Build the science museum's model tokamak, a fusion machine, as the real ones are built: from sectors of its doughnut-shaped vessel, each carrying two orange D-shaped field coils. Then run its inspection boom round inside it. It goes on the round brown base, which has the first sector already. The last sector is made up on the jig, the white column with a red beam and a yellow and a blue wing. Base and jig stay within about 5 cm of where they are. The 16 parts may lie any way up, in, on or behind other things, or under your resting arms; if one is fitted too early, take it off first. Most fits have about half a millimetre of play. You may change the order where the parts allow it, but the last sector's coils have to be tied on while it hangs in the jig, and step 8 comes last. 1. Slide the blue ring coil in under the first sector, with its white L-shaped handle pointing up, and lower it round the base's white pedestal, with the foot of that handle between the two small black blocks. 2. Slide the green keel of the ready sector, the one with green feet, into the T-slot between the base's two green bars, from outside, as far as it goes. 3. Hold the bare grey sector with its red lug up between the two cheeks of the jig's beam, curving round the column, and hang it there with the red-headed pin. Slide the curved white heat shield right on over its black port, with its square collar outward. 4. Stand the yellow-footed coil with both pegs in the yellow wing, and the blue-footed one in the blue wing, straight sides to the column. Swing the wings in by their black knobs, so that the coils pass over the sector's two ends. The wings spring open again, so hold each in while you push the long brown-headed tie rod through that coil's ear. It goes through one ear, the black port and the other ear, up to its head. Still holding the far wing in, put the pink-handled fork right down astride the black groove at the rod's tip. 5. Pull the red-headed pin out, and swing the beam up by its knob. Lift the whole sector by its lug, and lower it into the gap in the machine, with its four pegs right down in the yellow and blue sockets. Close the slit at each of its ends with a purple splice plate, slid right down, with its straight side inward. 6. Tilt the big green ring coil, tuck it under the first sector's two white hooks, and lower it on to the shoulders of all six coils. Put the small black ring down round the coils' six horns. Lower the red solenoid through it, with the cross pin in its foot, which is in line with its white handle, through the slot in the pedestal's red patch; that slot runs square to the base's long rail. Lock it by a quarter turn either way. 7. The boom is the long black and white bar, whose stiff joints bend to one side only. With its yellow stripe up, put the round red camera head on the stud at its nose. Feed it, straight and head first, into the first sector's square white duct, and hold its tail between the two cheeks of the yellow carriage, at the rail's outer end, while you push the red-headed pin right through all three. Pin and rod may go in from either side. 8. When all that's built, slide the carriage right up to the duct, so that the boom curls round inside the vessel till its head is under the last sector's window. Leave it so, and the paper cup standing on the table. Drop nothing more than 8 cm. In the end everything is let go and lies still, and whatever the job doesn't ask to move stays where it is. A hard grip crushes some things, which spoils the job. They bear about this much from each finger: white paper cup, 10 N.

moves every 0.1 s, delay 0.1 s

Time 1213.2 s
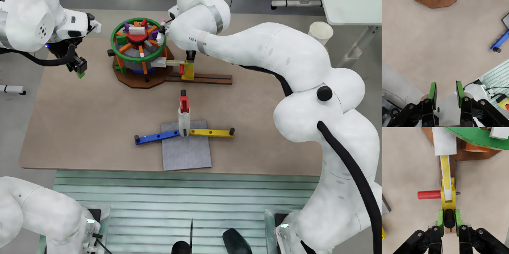C564 R505729429500600500505500600017e575645334 L416694389500600499580500440038e392625272

R493501501
R493501501
R492501501
R492501501
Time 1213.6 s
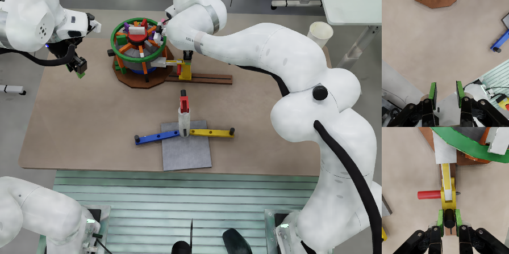C564 R502729429500600500505500600017e574646335 L416694389500600499580500440038e392625272

R493501501
R493501501
R492501501
R492501501
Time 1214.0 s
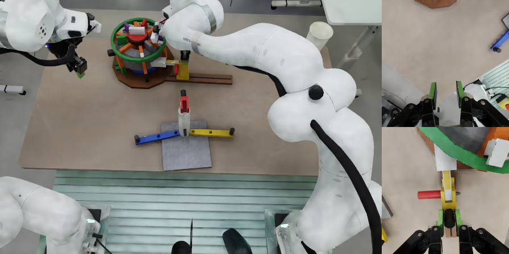C564 R500729429500600500505500600017e573648336 L416694389500600499580500440038e392625272

R492501501
R492501501
R492501501
R492501501
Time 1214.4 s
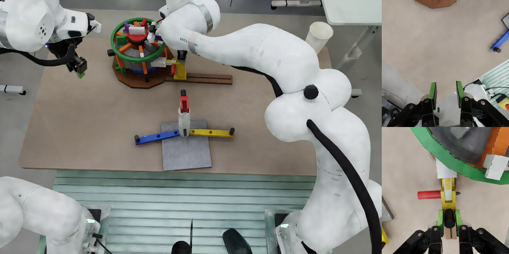C564 R497729429500600500505500600017e571649337 L416694389500600499580500440038e392625272

R492501501
R494501501
R494501501
R493501501
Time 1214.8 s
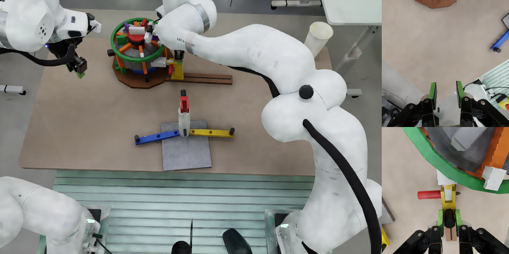C564 R495729429500600500505500600017e570651337 L416694389500600499580500440038e392625272

R494501501
R496501501
R497501501
R497501501
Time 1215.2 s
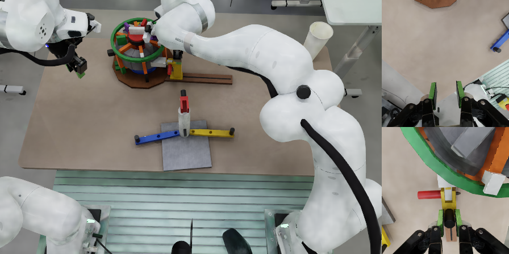C564 R494729429500600499505501600017e569652338 L416694389500600499580500440038e392625272

R497501501
R497501501
R497501501
R497501501
R498501501501500500524
R498500501500500500524
R498500501500500500524
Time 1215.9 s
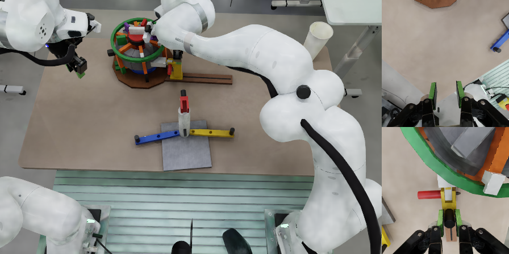C564 R493729430500600500505500600021e569652338 L416694389500600499580500440038e392625272

R500500498500500500517
R501499498500500500509
R501499498
hold
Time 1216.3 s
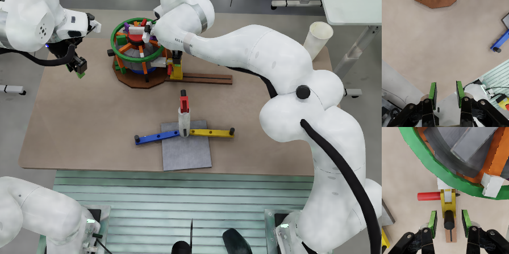C564 R493729430500600500505500600041e569652338 L416694389500600499580500440038e392625272

hold
hold
R500490500
R500480500
R506466497500502500500
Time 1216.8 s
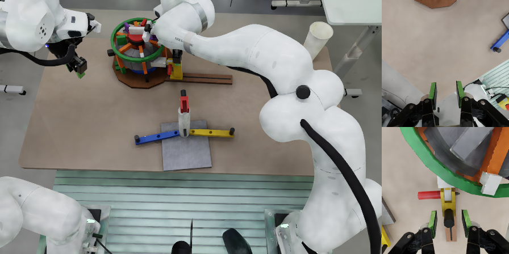C564 R493727430500600500505500600041e569652337 L416694389500600499580500440038e392625272

R512462494500504500500
R534468485500512500500
R553479476499518500500
R565486471500521500500
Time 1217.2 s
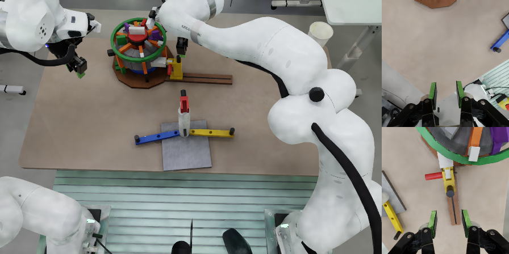C564 R502713426501600499518501598041e574644332 L416694389500600499580500440038e392625272

R561485471501521500500
R558485471501520500500
R559485472500520500500
R561484473501520501500
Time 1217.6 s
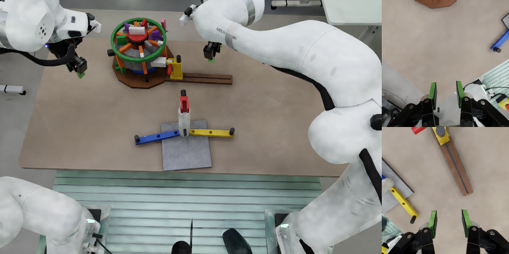C564 R528706415501600499547500588041e589628314 L416694389500600499580500440038e392625272

R559484473501520500500
R550488476501518500500
R541490480500515500500
R526494487500510500500
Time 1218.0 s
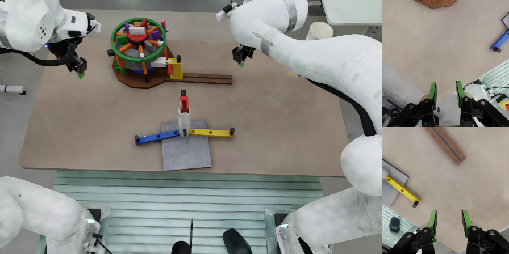C564 R550699406500600500570500572041e598622297 L416694389500600499580500440038e392625272

R518496490500506500500
R506499495
R503501497
hold
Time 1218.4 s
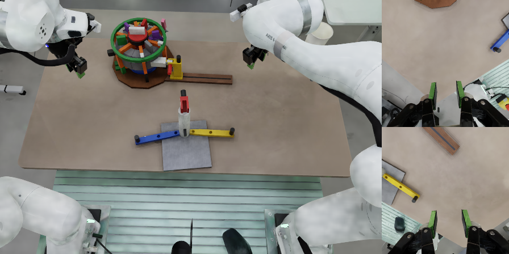C564 R557697403500600500575500566041e600621292 L416694389500600499580500440038e392625272

hold
hold
hold
hold
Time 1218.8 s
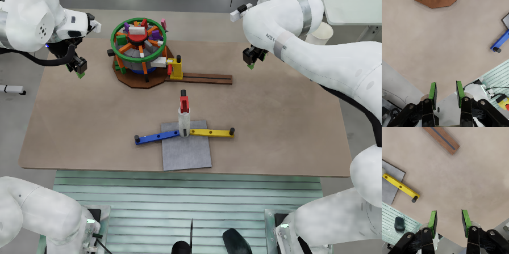C564 R557698403500600500575500566041e600621292 L416694389500600499580500440038e392625272

hold
hold
hold
hold
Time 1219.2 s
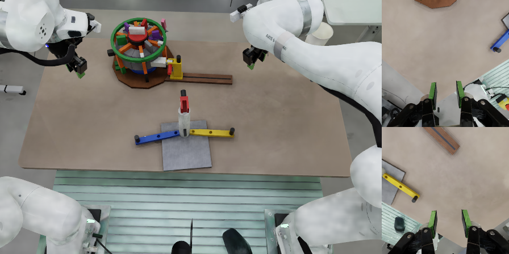C564 R557698403500600500575500566041e600621291 L416694389500600499580500440038e392625272

hold
hold
hold
hold
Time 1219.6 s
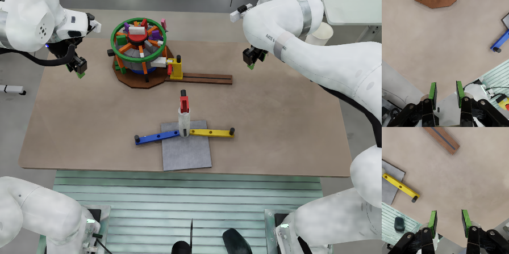C564 R557698403500600500575500566041e600621291 L416694389500600499580500440038e392625272

done
